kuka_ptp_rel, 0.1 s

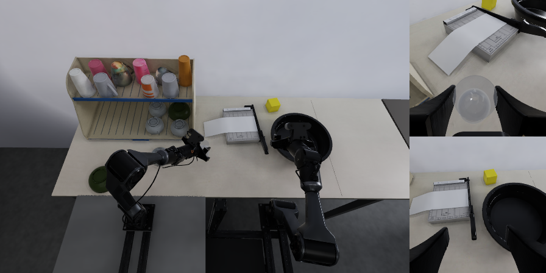R joints -7 50 -44 9 40 -11, 261 -322 281, 76 -2 -65, -2 -100 0, 80. L joints -39 97 -39 11 -16 -8, 311 15 120, 56 -55 -62, -71 -71 -1, 53. Camera -181 33 1017, 52 -2 -86, -1 -100 2

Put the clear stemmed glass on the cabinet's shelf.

R: GRIP(80.6)
L: PTP_REL {A1 0.01, A2 0.21, A3 0.00, A4 -0.08, A5 -0.18, A6 0.01}
L: GRIP(11.7)
